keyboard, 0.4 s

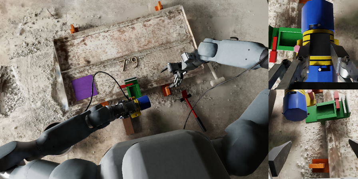R 161 1100 232, -58 76 -30, -27 17 95, 95. L -4 1117 92, 48 85 22, 36 3 -93, 30. Camera 1331, 0 99 16, 100 0 0

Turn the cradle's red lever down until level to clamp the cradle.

L> d15 f13 s6 e3 x30
